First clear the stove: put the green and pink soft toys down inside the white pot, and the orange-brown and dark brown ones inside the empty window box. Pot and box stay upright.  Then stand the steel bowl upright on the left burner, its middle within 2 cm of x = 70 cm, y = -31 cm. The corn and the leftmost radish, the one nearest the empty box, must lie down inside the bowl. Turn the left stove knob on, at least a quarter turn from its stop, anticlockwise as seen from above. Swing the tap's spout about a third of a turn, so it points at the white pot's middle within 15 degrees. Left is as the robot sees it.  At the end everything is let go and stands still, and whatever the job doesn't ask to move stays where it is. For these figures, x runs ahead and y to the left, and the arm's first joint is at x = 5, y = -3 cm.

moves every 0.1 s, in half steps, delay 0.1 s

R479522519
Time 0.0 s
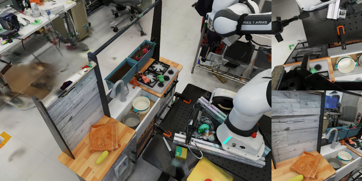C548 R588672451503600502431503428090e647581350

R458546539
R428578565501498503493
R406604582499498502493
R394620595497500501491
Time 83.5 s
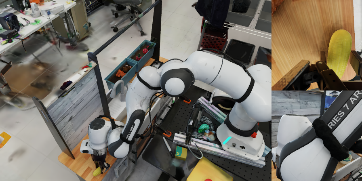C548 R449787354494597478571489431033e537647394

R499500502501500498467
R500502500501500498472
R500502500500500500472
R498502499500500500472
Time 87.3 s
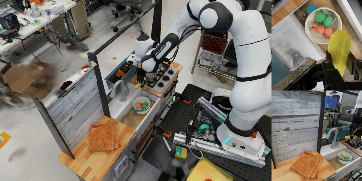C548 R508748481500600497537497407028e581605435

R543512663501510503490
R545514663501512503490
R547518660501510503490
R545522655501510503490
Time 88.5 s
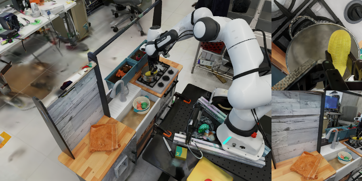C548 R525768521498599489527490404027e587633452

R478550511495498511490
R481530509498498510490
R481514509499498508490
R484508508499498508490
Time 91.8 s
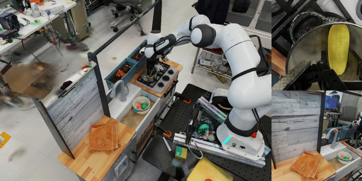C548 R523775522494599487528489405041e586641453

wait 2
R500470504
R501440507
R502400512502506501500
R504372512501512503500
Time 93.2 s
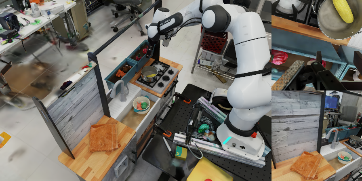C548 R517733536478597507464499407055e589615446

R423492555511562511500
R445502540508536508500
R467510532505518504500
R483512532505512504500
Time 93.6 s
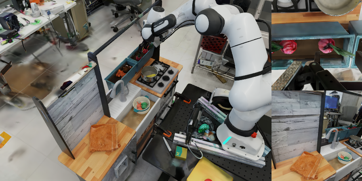C548 R509730539477596516443500418058e584615443

R485512531505508504500
R483512525503506503500
R481510520
R482504517
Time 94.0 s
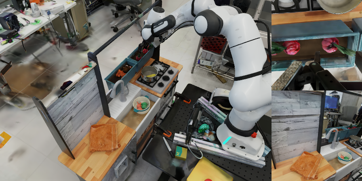C548 R509732542477596517440500420058e583617444

R487498512
R493494506
R501494503
R504496500
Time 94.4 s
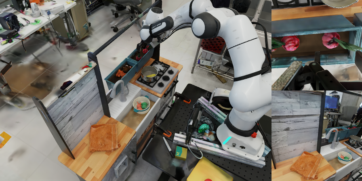C548 R507732544476595519440501420058e581619444

R506498496
R504500495
R504500495
R504500495
R504500495
R504500495
R504500495
R504500495
R504500495
R504500495
R502498494
R502498494
R502498496
R502496496
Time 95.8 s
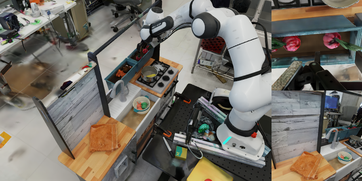C548 R507732543477596518440501420058e582620445

R502496496
R501496498
R496512505483514510500
R491528516467532521500
R485542526459540526500
R476556542461542527500
R465574542473530519500
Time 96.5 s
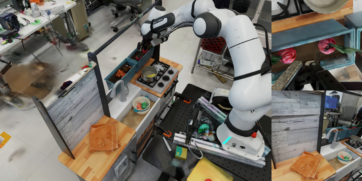C548 R508735542470595504429481432058e584624447

R457586536486520514500
R453586530494512508500
R453582526500508506500
R460568524501506503500
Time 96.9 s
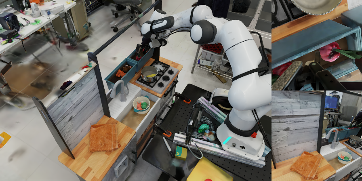C548 R504745544465594500426473438058e583635451

R466556525501506503500
R477542523
R486528524
R491518522
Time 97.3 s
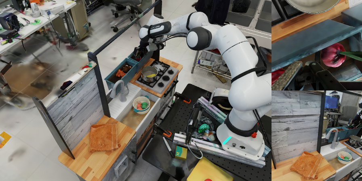C548 R501750544464593500426472438058e581642451

R492514520
R493512517
R494514515
R493512517
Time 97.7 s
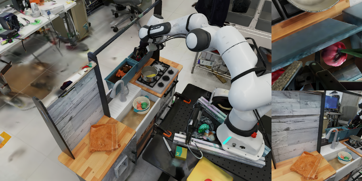C548 R501751545464593499426471439058e581644451

R495504517
R497496518
R501492513
R503492508
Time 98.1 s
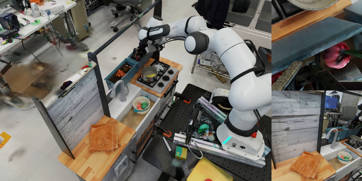C548 R500753546464593501425471440058e580648451

R506494502
R504498500
R503500497
R503500497
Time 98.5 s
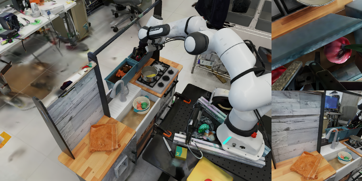C548 R500752547464593501425472440058e580648451

R503500497
R503500497
R503500497
R503500497
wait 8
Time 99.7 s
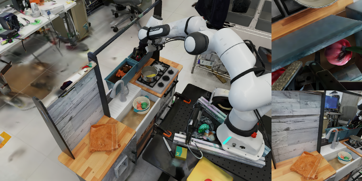C548 R500753547464593501425472440058e580648451

R500496500
hold
hold
hold
hold
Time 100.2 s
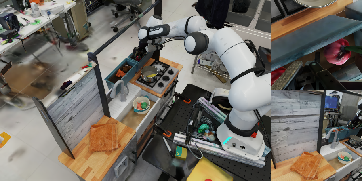C548 R500752547465593501425472440058e580648451

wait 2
R502502496504492500495
R504502491508486497495
R503502493507486499500
R502500496506490500500
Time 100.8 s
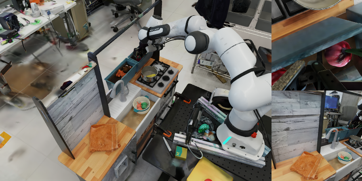C548 R501753546466594501427474437053e580647451

R500498500506492502500
R499498502504494502500
R497500501504494502500
R497500503504494502500
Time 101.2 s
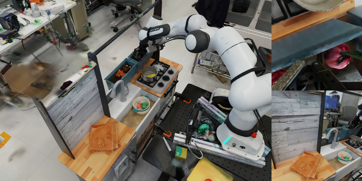C548 R501752545466594501428475436053e580645451

hold
hold
hold
hold
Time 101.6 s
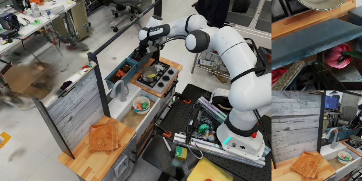C548 R501752546466594502429476434053e580645451

hold
R498500499499502502460
R498500499499502502460
R498500499499502502460
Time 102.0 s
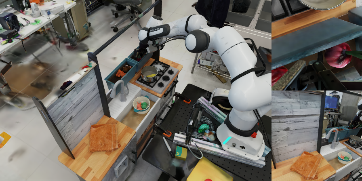C548 R501752546466594502429476434042e581645451

R498500499499502502460
R498500499499500502460
R499500497500500500460
hold
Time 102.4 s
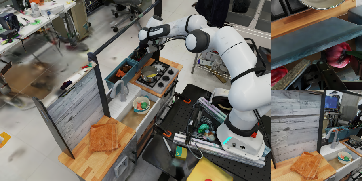C548 R501752546465594502429475434041e581645451

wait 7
R497468501498500504490
R497436503499500508490
R506400496499500513490
R518374488500500515490
R559392457501504507490
